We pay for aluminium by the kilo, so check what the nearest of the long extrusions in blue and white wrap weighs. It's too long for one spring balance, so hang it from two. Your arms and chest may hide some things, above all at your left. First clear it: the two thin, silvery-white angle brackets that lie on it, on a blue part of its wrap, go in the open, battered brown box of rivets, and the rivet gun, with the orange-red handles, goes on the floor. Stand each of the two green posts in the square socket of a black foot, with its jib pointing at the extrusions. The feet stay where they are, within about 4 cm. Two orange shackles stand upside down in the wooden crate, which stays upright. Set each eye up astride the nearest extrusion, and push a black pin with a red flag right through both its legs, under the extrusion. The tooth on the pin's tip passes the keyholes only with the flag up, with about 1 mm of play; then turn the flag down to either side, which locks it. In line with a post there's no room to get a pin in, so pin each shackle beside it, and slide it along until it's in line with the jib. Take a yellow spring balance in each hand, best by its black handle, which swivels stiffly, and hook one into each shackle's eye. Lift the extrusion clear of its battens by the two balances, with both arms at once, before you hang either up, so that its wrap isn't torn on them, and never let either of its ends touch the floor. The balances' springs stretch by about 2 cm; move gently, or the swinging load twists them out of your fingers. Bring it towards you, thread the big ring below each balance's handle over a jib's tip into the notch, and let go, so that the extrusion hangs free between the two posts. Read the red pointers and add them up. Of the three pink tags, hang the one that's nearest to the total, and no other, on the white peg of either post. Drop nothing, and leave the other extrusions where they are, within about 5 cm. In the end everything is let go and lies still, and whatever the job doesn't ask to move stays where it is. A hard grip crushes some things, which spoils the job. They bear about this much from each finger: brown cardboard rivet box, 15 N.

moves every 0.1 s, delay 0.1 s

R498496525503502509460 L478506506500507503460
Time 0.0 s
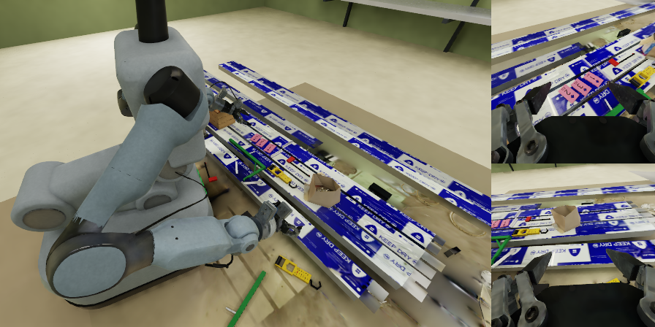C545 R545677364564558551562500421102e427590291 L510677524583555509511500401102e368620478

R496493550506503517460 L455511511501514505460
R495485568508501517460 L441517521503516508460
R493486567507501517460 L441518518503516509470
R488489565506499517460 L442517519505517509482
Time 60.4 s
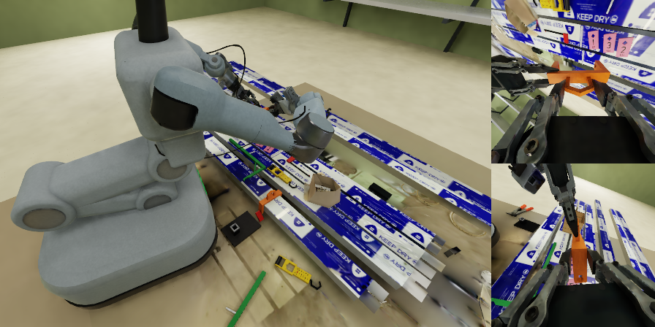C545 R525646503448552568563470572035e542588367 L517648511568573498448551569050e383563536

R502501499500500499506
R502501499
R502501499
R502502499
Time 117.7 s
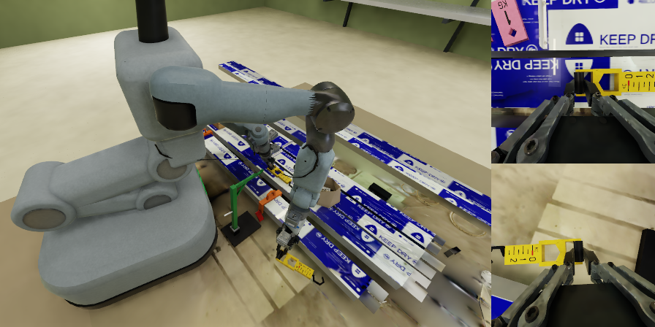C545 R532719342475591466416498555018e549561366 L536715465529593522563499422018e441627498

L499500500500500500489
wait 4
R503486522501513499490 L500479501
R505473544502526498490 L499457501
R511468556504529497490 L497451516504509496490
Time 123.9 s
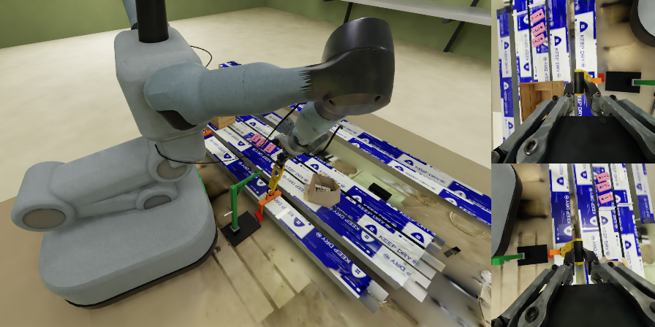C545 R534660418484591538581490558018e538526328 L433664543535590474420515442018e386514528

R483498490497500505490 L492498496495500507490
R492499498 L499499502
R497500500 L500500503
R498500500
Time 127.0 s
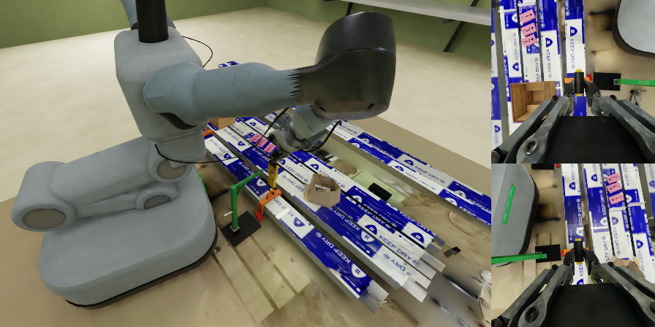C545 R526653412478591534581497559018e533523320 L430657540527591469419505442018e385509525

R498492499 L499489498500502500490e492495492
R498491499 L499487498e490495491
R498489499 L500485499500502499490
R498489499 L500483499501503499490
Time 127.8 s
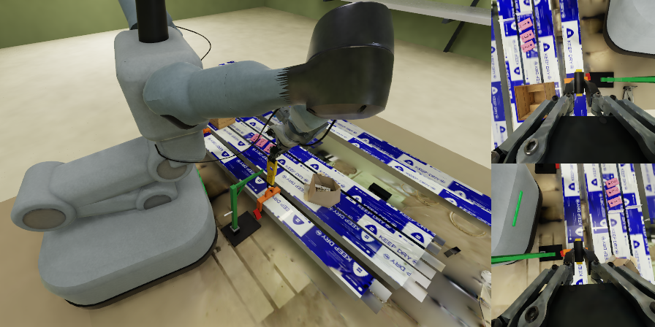C545 R524645410478592534581498559018e529520315 L426647537524591467416503446018e383502519

R497489499 L503486501501502498490
R498489500 L502487501
R499491500 L501491501501502499490
R499494499 L502493500e488504494
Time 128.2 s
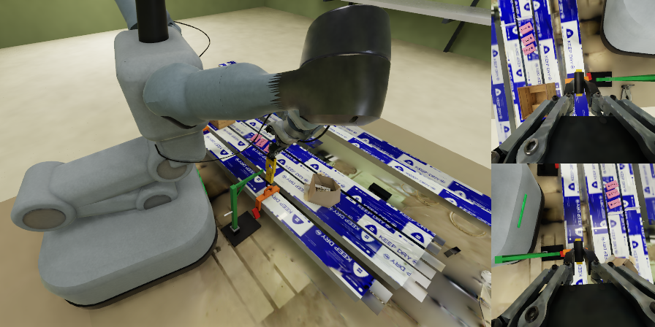C545 R523641410478591534581497559018e526520312 L426642537524591467414504448018e379501515

R499496499 L502495500e485507495
R499497500 L504497501
L504499502
L503499502
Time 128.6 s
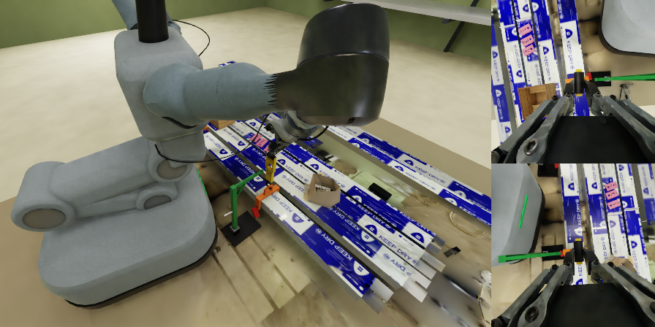C545 R523640409478592534581497559018e525519311 L425641536523591467414504449018e376502513

L503498502
L503498502
L503498502
L502498502
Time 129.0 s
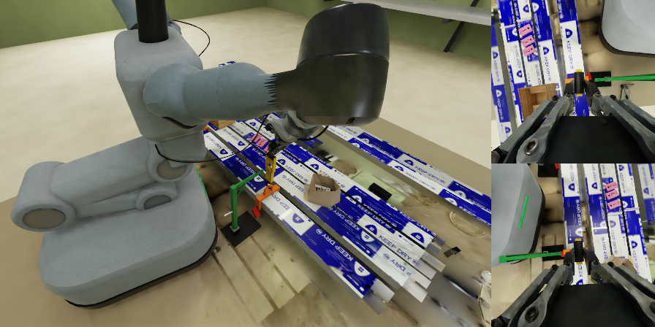C545 R523640409478591534581497559018e525519310 L426641536524591467414504449018e376502514

L502499502
L502499502
hold
hold
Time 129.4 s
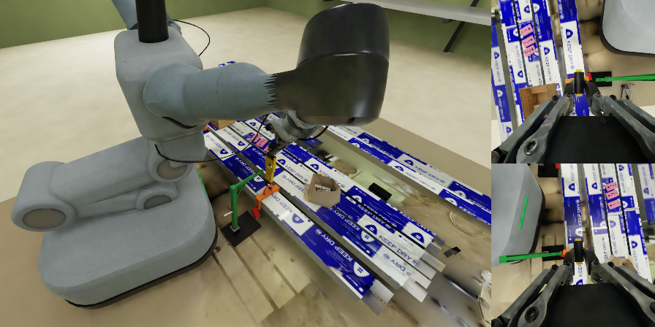C545 R523640409478591534581497559018e525519310 L426641537524591467414504450018e375502513

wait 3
R500500499 L499500499
L498500499
R498500497 L497500497
R496501496 L496500495e489505495
R494501494 L494500493e486506494
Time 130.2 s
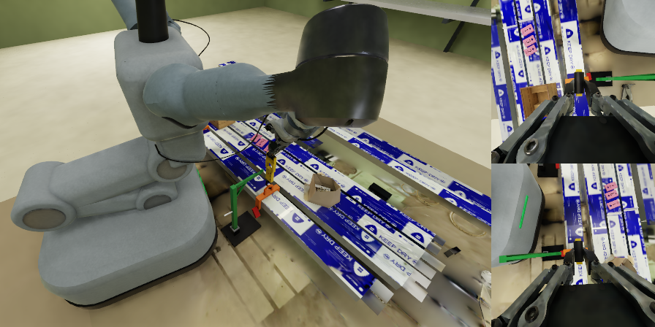C545 R523639409478591534581497559018e524520310 L426641537524591467414505449018e375502513

R493501494 L494501492
R492500493 L492501491
R491500493 L491501491
R490500492 L490501490e490502493
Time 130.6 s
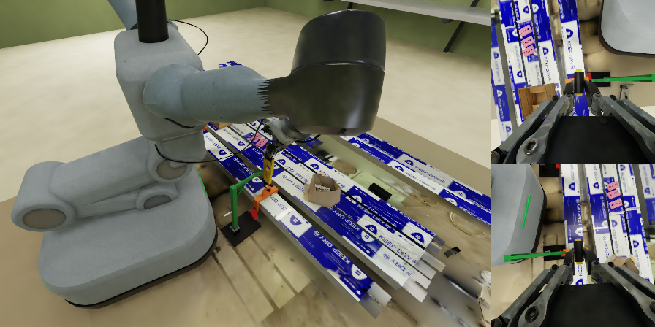C545 R520640407479591534581497559018e522520307 L424641535524591468414505449018e371503510

R490500492 L490501490e488504492
R489500492 L490501491
R489500492e490509486 L489501491
R489501492e490510485 L489500491
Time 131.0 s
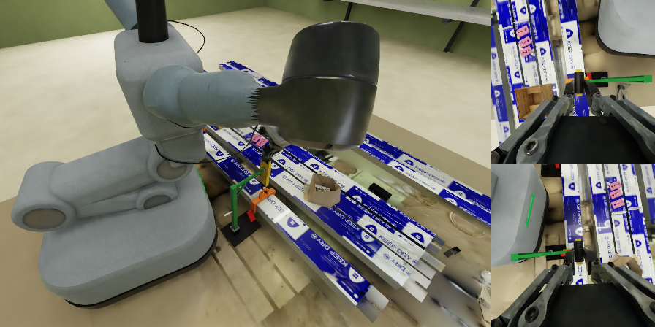C545 R517639404479592534581497558018e519522303 L420641532524591467414505449018e368503507

R489500493 L489500491e489503491
R490500493 L490501491e487506491
R491500494 L491501492
R492500494 L492501493
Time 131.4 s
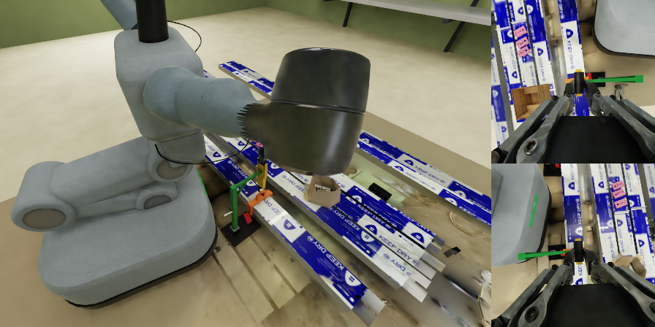C545 R513640401479591534581497558018e515525298 L416641529524591467414505449018e365503504

R492500495 L493501493
R494501496 L494501494e491506494
R495501496 L495501494e489508494
R497503497 L497504496
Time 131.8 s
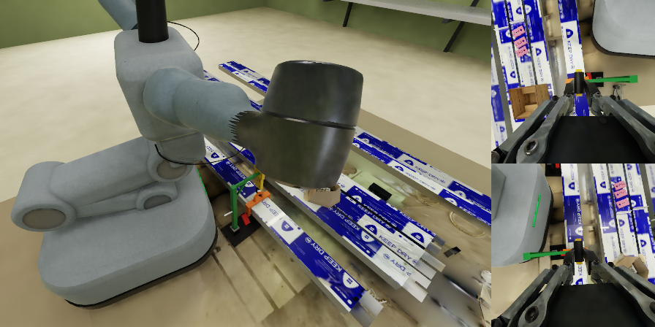C545 R511640399479591534581497559018e513526296 L414640528524591467414505449018e362504502

R497504499 L498505497
R498506499 L499507497
R498508499 L499509498e494511503
R499508500 L499509498e492513503
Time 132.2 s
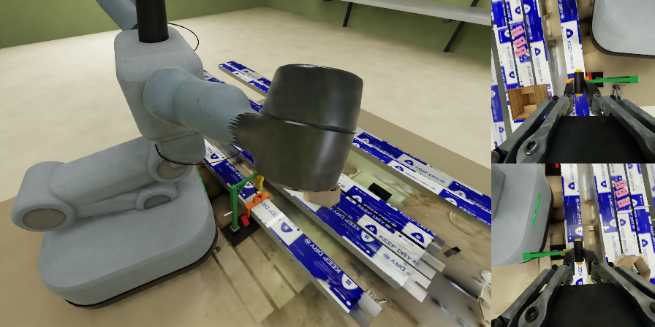C545 R511641399478591534581497558018e513527296 L413642528524591467414505449018e361506502

R500507500 L500508498
R500505500e501504500 L499506498
R500504500e500504499 L499505498
R500503499 L499504498
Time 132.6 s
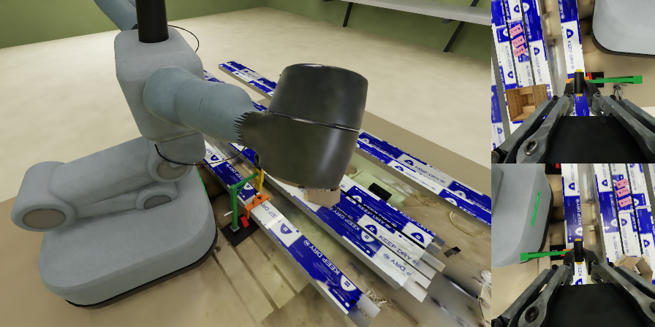C545 R510643399478591534581497559018e515528296 L413644527524591467414505449018e359509502

R500503498 L500503498e497505501
R500503498 L500502498e497505500
R500503498 L500502498
R500503498 L500502498
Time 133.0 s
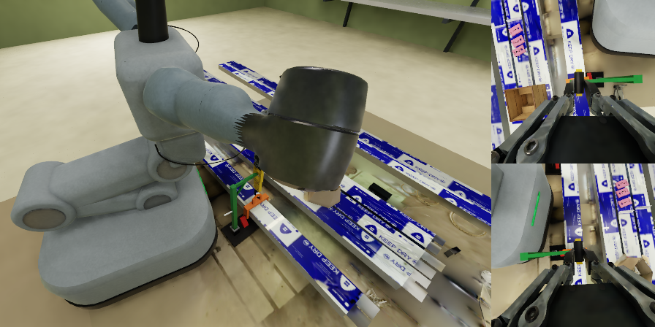C545 R510643400478591535581497559018e515528296 L413645527524591467414505449018e358510502

R500503498 L500502498
R500503498 L500502498
R500503498 L500502498
R500503498 L500502499
R501503498500500499525 L500501499499501500525
R501503498500500499525 L500501499499501500525
R499502497500500500519 L498501499500500501519
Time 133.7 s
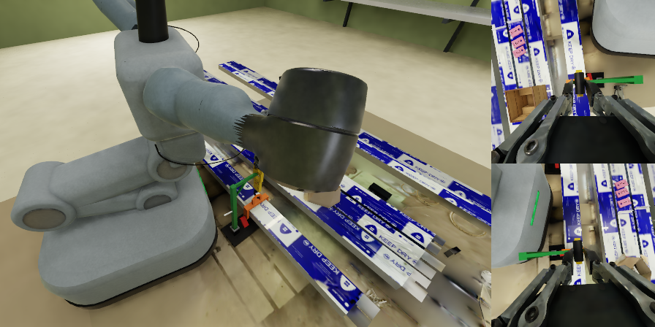C545 R511644400479591535581496559028e515528296 L414645527525591467414505450029e358510502

R499501498500500501506 L497501500500500501505
L498500499
hold
hold
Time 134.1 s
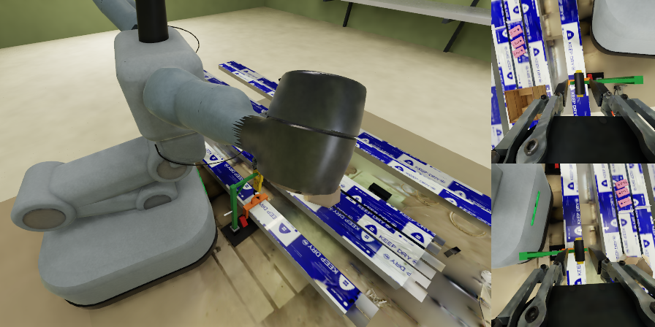C545 R510644399478591535581497559041e514529295 L413645527524591467414505450041e358510502

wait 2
R503489496 L497489504
R506477492 L494478509
R518478504498500501500 L507478519500500503500
R528483516496500504500 L522484524498500505500
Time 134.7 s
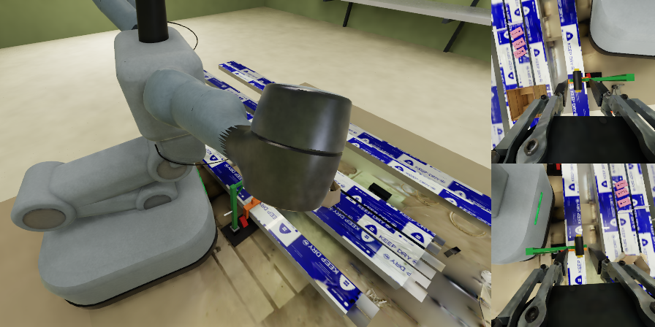C545 R512639397477591534581499559041e512529294 L412640529523591466413503450041e359509502

R539493523495500505500e540477547 L537493526496501506500e515518535
R542500527495500505500e542488551 L539499529496500507500e518526541
R542509530495500506500 L544507529497500506500
R543515532495501506500 L541512530497500507500
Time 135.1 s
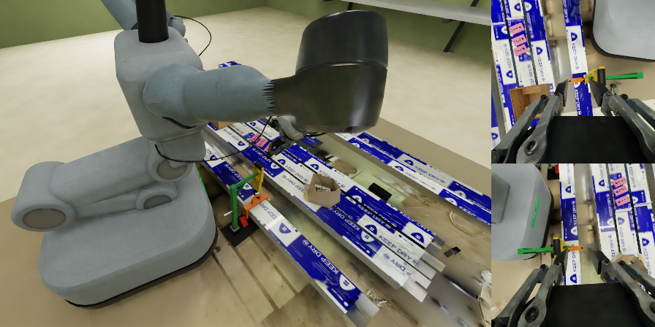C545 R525636407469591527580510559041e526521312 L426638538514591460414491450041e366516516

R543520530494501506500 L542517528496500506500
R543521530495501505500 L543519529497499505500
R528513518497501502500e517518527 L525511519499499503500e520529521
R513505506e505512504 L510502509e508505506
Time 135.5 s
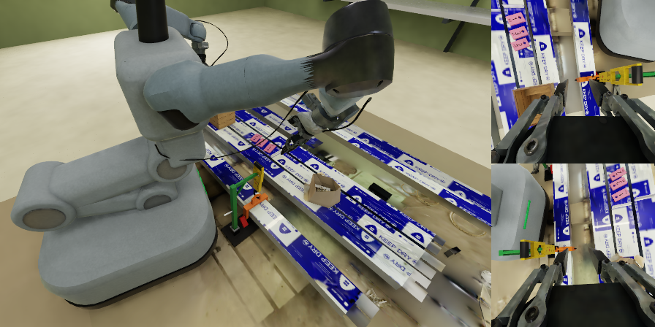C545 R540643418461590520579521558041e539523334 L441645547505589455415480452041e376534531

R501500502 L499498504
hold
hold
hold
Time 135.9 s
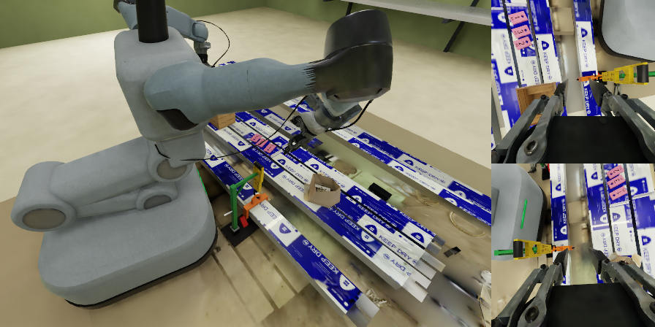C545 R542644419461590520579521558041e541525335 L442645549505589455415480451041e378536533

hold
L518518499496504492516
L534537498491508484516
L541546497492509485511
L540543501497509489500
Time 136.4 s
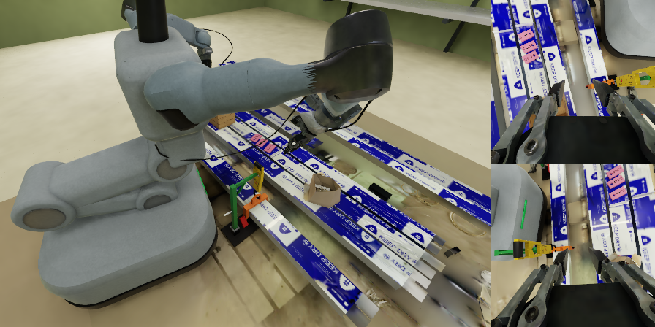C545 R542644419461590520579521558041e541525335 L452654547513584448409490460055e382546536

L547537500503512492500
L550534499506513495500
L555529496509516498500
L554529496512517500500
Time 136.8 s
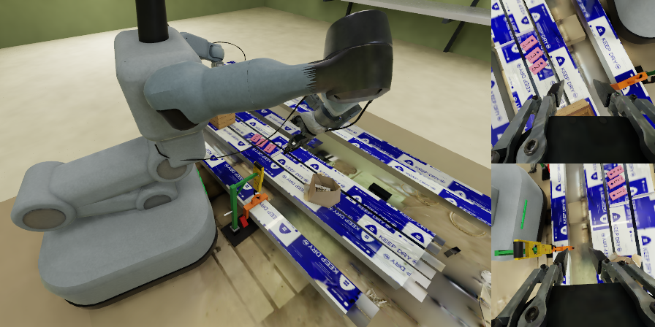C545 R541644419461590520579521558041e541525335 L470671546510586449402499479056e394567539

L558526493514519500500
L554526492515520502500
L555526488515522502500
L553528488515523502500
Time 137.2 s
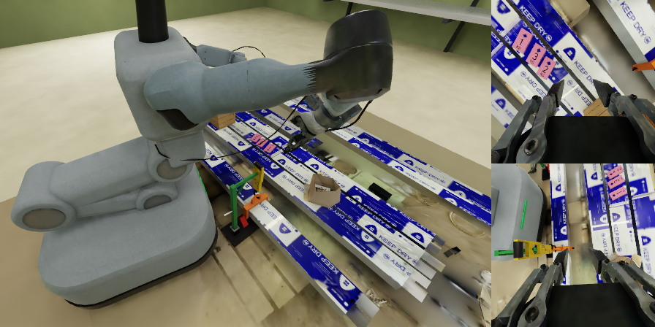C545 R541644419461590520579521558041e541525335 L492683544496595468400498507056e413583539

L551530487513525498500e551513493
L548532486512526495500e544507492
L540535489511526492500
L539537483507526488500
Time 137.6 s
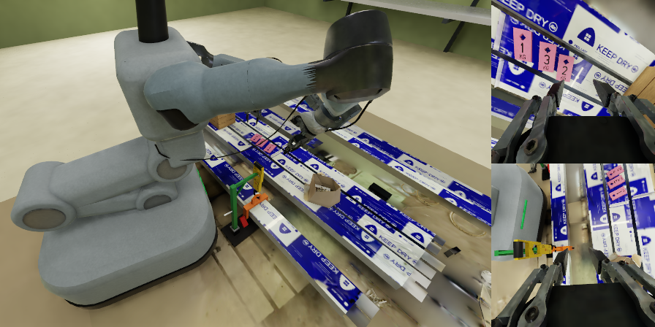C545 R541644419461590520579521558041e541525335 L513695539494599490410499543056e432590536

L518523491503514493500
L500508496
L499500503
L500500502
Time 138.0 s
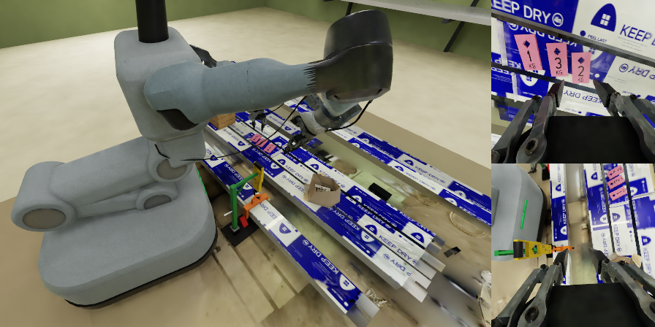C545 R541644419461590520579521558041e541525335 L520703535502600494419505558056e436594533

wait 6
L498515504
L496530509
L493531505
L494523502
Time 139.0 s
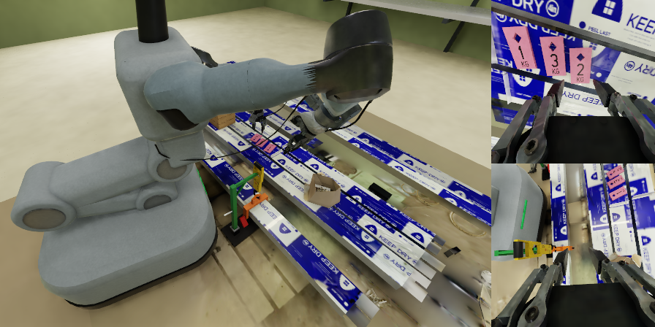C545 R541644419461590520579521558041e541525335 L521709537502600495419505558056e437596532

L499515499
L498513499e508498499
L498509500e507495501
L499505501
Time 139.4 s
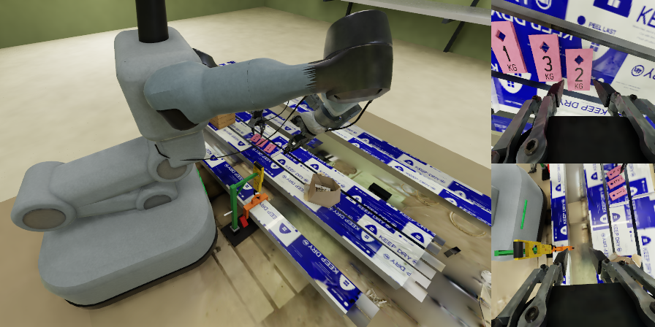C545 R541644419461590520579521558041e541525335 L520716537502600495419504558056e439597530

L500502500500499500472
L500501499500499500471
L499500499500500500480
L499500499500500500483
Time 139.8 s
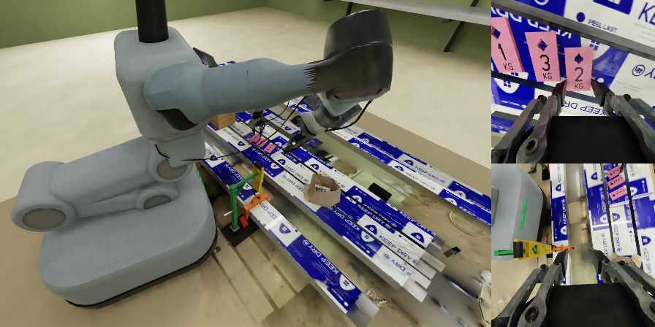C545 R541644419461590520579521558041e541525335 L520716538502600495418504557045e440596531

L499501499500500500483
L499501499500500500483
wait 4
L499479500
L499458499
L493447494499495502490
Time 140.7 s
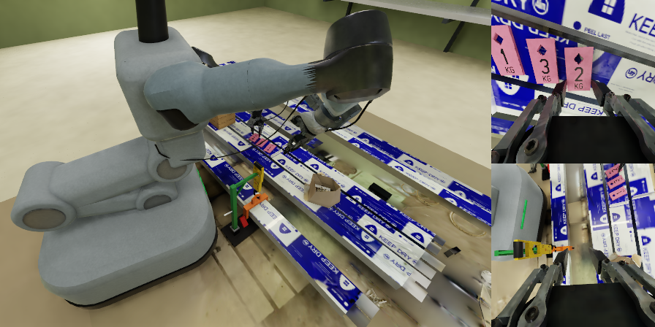C545 R541644419461590520579521558041e541525335 L517712538500600495418503557045e438595532

L484449483497490504490
L471456475496486506490
L465459473496483507490
L461463471495482507490
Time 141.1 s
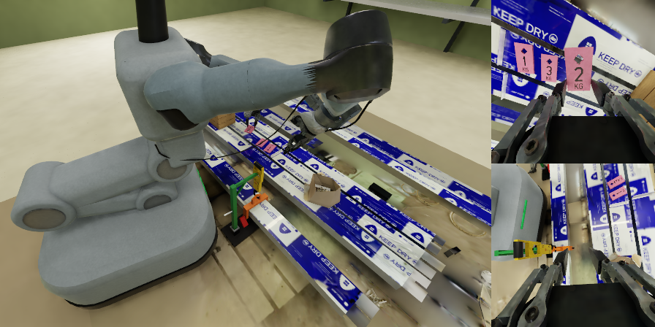C545 R541644419461590520579521558041e541525335 L507694531493599491409497541045e428587538

L459465470494482506490
L457467471494481505490e463471509
L456468470494480505490e461468507
L454470470494479505490
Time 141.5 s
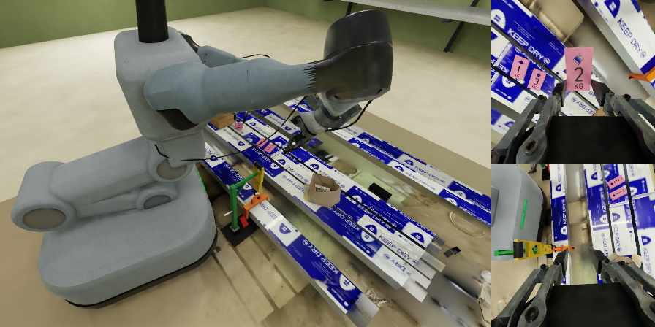C545 R541644419461590520579521558041e541525335 L488680520488597479401490512045e413577541

L454472468493478504490
L453475469493477502490
L452476469493476502490
L449478468492475502490
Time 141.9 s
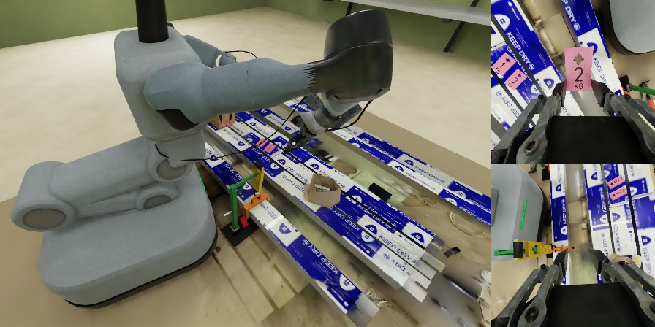C545 R541644419461590520579521558041e541525335 L469669508493593465404484478045e393561540

L449480468492474501490
L445483468491473500490
L444485467490472500490
L444488468490472500490
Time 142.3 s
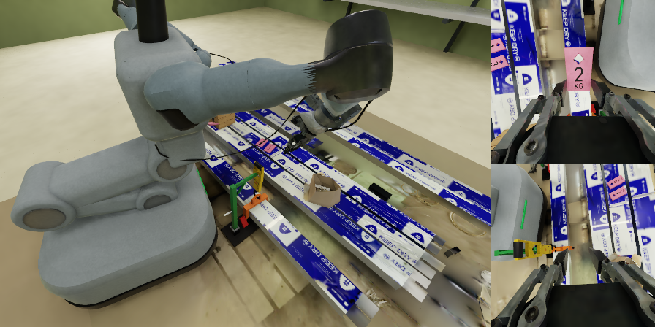C545 R541644419461590520579521558041e541525335 L449661496510588454420480444045e375536530

L446490470490471499490e491438466
L447493472490470498490e501449473
L445497474490471498490
L448500476489470497490
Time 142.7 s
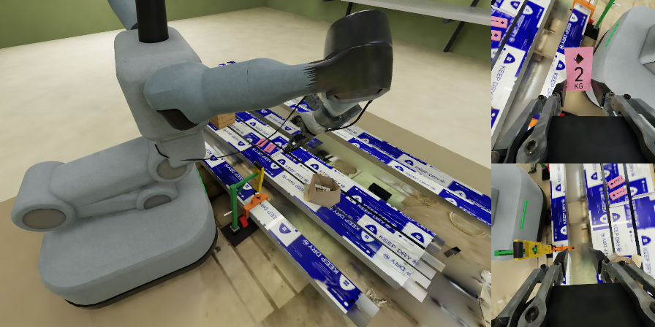C545 R541644419461590520579521558041e541525335 L428657485535580451448473419045e369514518

L448503482489470497490
L448508487490470496490
L450512489491470496490
L451516491491471496490
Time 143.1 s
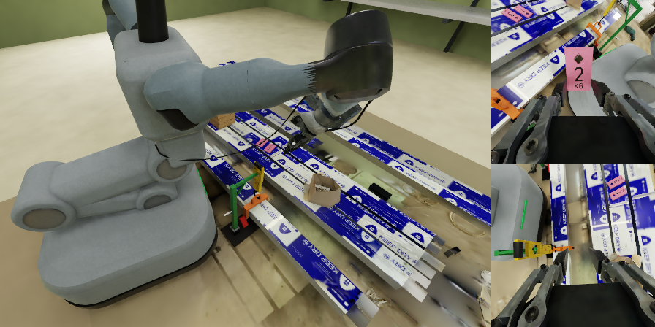C545 R541644419461590520579521558041e541525335 L410658477561569461484462409045e367515515

L453518493491471495490e421531425
L460523500492468492490e422540410
L464528502493469491490
L465533508494471492490
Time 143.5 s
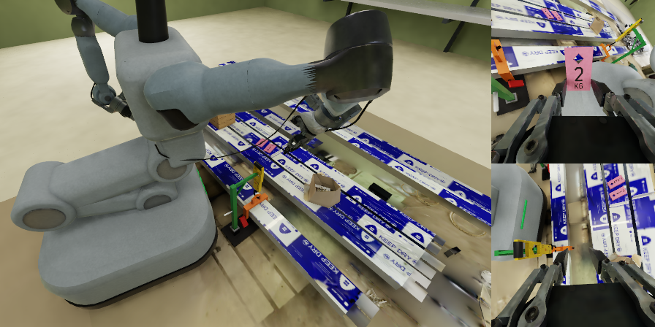C545 R541644419461590520579521558041e541525335 L393664475579558483519449416045e344530493

L464537509493472493490e470557426
L467543515494471493490e478563418
L470546524495469492490
L473549526495471492490
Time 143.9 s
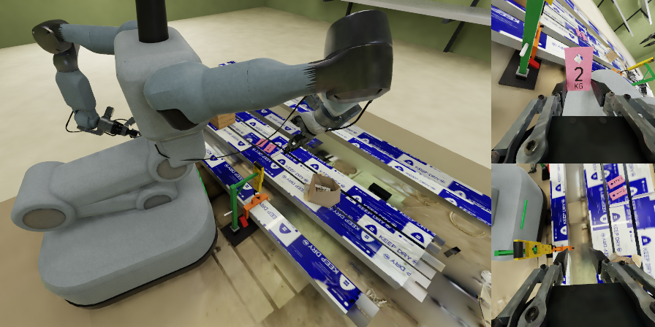C545 R541644419461590520579521558041e541525335 L380678479587548514545437437045e333553465

L472551525494471493490e513573451
L482532514497483496490e510545468
L492511508501495499490
L497501506
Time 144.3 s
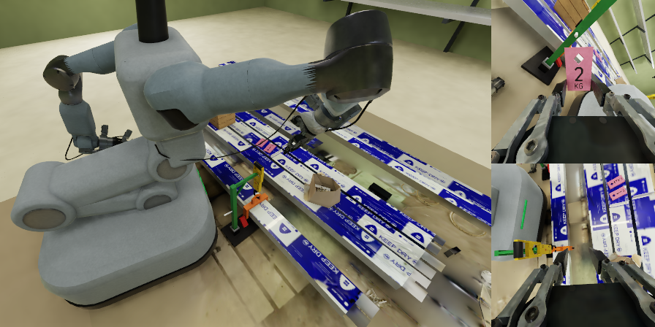C545 R541644419461590520579521558041e541525335 L372693485583542537555429457045e336575449

L500500504
L501500503
L501500503
L501500503
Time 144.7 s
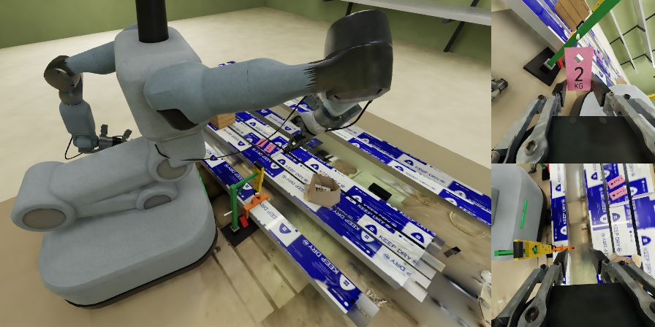C545 R541644419461590520579521558041e541525335 L372693486583542537555429456045e336575450

L500500502
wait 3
L500499503
L501498506
L501497507500500501490
